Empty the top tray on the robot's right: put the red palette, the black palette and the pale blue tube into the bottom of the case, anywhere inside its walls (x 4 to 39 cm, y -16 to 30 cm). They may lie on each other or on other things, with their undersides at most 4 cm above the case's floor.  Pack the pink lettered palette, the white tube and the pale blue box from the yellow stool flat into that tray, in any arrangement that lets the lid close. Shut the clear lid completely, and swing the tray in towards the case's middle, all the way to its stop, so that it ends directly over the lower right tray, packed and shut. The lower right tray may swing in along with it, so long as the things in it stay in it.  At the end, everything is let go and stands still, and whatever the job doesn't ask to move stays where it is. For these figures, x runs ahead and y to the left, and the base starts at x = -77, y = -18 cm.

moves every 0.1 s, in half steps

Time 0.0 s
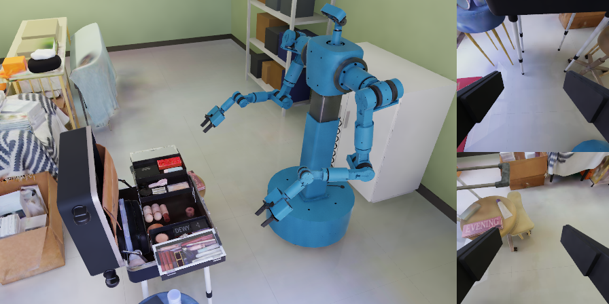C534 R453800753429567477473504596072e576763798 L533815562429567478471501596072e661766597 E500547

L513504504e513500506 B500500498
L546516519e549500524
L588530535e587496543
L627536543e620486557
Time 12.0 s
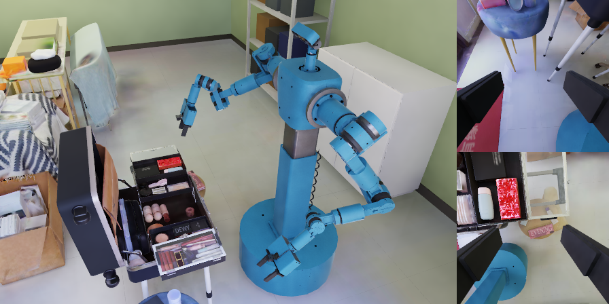C534 R432753664468594490473501596072e475723731 L530821491429567479471500596072e656755529 E500547

B515514500
B515514500
B515514500
B515514500
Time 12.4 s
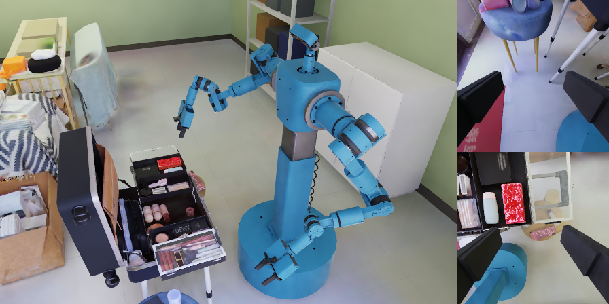C534 R430753660468594490473501596072e473723726 L528821486429567479471500596072e653755525 E500547

B514514500
B514514500
B514514500
B514514500
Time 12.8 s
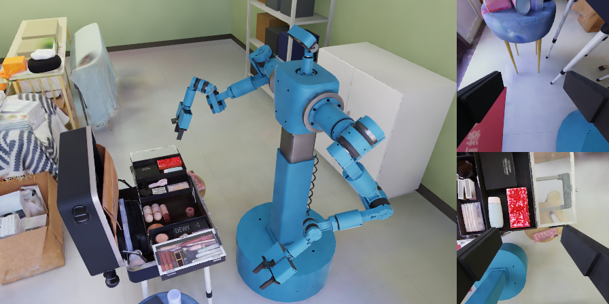C534 R427753655468594490473501596072e471723722 L526821482429567479471500596072e651755521 E500547

B515514500
B515513500
B515513500
B514513500
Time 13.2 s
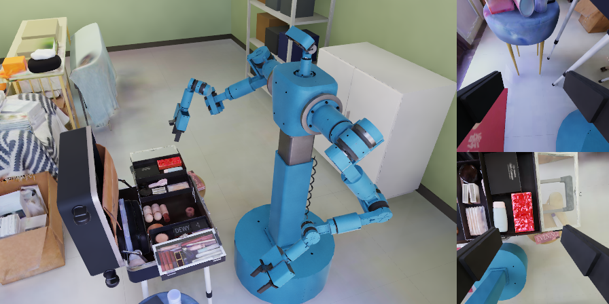C534 R425753651468594490473501596072e468723718 L523821477429567479471500596072e648755516 E500547

B514514500
B514514500
B514514500
B515514500
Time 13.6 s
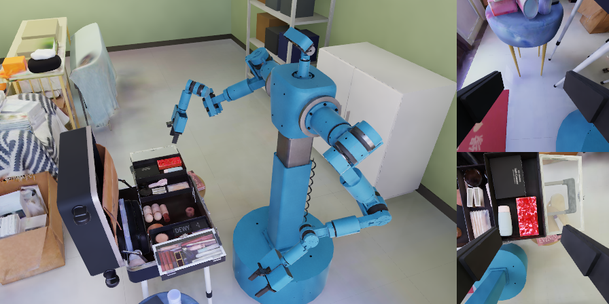C534 R422753647468594490473501596072e466723713 L521821473429567479471500596072e646755512 E500547

B515514500
B515514500
B514514500
B514514500
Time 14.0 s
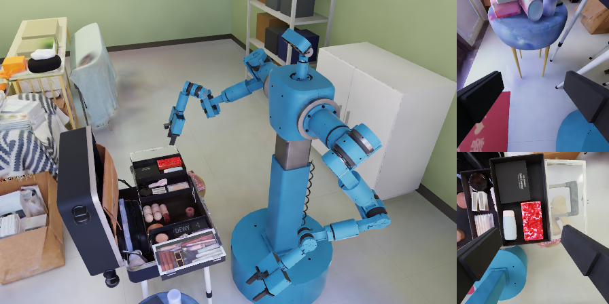C534 R420753642468594490473501596072e463723709 L518821469429567479471500596072e643755507 E500547

B514513500
B514513500
B514513500
B511510500
